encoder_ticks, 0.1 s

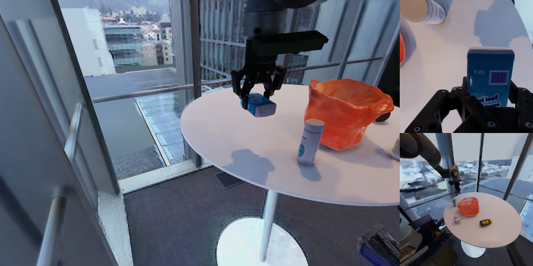R joints 5 23 12 -105 -9 128 39, 620 170 138, 3 -2 -100, 28 96 -1, 60. Camera 271 547 333, 76 -43 -49, -51 -86 -4
2102,2311,2188,851,1940,3502,2497,60

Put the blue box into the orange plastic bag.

2018,2192,2210,787,1988,3438,2192,20
